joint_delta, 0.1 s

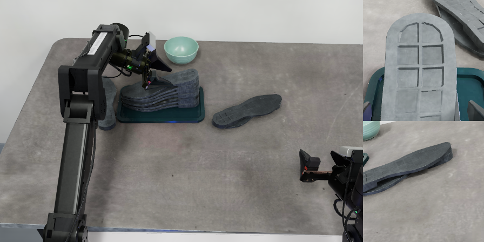R joints 5 0 0 -12 -12 15, 235 -255 116, 93 26 -26, 19 -94 -29, 88. L joints -4 149 140 -65 58 73, 531 119 107, 7 -85 -53, -100 -7 -1, 62. Camera -318 63 822, 68 1 -73, 2 -100 0

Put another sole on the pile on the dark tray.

L505496500487496512525
